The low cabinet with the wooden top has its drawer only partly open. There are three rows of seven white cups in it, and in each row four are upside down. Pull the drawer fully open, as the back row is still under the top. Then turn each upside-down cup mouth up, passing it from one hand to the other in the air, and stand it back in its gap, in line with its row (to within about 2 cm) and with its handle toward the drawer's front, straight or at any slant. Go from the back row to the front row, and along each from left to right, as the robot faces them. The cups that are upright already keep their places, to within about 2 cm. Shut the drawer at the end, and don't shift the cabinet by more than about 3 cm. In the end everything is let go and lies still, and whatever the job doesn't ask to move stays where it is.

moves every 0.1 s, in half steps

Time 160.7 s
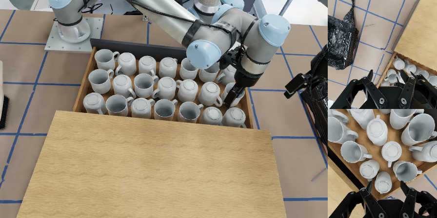C560 R576665355499600493567506574087 L613633343500600500407500463088

R514508478504510500500
R512508480504510500500
R512510482504510500500
R510510483504510500500
R510510485504510500500
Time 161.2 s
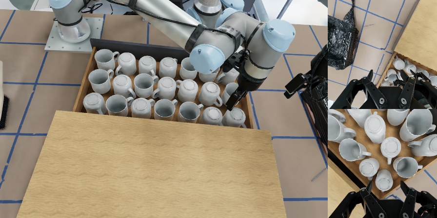C560 R578665352500600495571504570087 L613633343500600500407500463088

R508508485504508500500
R509508487506508499500
R507508487506508499500
R507508487506510499500
R507508489504510500500
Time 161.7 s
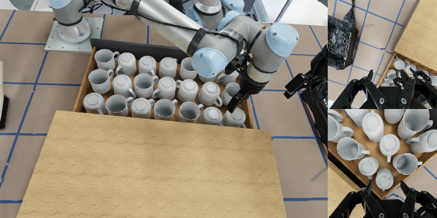C560 R579666350500600497574502568087 L613633343500600500407500463088

R505508489504510502500
R505508491504510502500
R505508491504508502500
R505508491504508500500
R505508491504508500500
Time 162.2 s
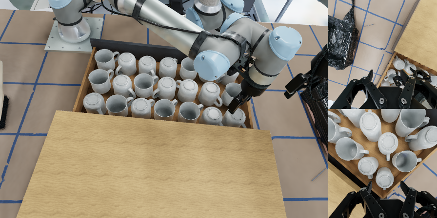C560 R580666349500600499577501564087 L613633343500600500407500463088

R503508492504506500500
R503508494
R503508494
R503508494
R501508494
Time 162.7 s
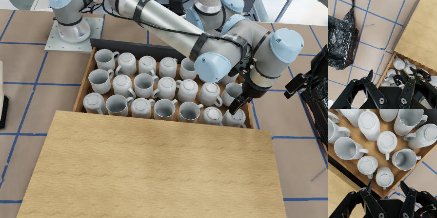C560 R581666348500600500578500562087 L613633343500600500407500463088

R501508494
R501508494
R501508494
R503508494
R503508494
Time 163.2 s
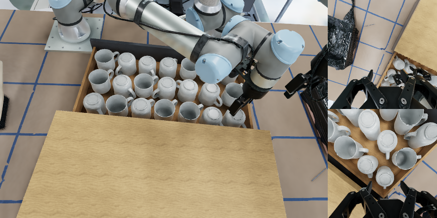C560 R581666347500600500579500562087 L613633343500600500407500463088

R504508496
R503508494
R503508494
R501508494
R502508496
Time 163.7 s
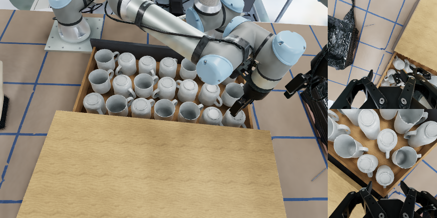C560 R582666346500600500579500562087 L613633343500600500407500463088

R500506498
R500506498
R500506498
R500506498
R500506500
